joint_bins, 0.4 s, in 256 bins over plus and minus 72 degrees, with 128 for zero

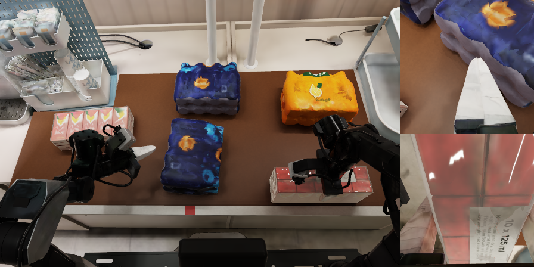R joints 10 105 -61 49 1 -79, 239 -286 101, -1 0 -100, 100 -3 -1, 71. L joints -6 102 -30 -33 -43 26, 333 181 166, 51 -72 -47, -82 -58 0, 0. Camera -23 3 908, 47 4 -88, -1 -100 -6

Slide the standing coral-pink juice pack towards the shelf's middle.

128 128 129 127 128 129 254 128 128 128 128 128 128 0
